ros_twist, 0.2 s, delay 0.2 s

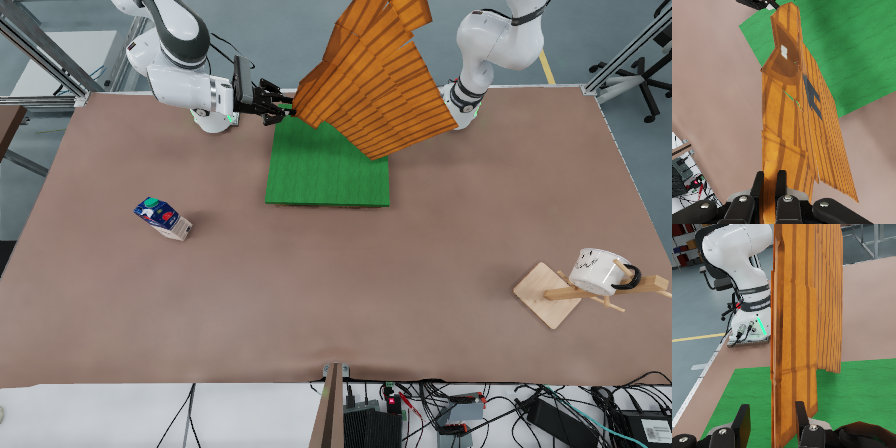R 219 -122 317, -23 87 -45, 97 15 -20, 37. L 256 112 692, 26 -8 -96, -82 51 -26, 12. Camera 823 28 932, -34 -2 -94, 0 100 -2

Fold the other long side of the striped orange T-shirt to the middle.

right_twist: {linear: {x: 0.002, y: -0.001, z: 0.001}, angular: {x: 0.00, y: -0.02, z: 0.01}}
right_gripper: {position: 0.029}
left_twist: {linear: {x: 0.000, y: 0.000, z: 0.000}, angular: {x: 0.00, y: 0.00, z: 0.00}}
left_gripper: {position: 0.000}
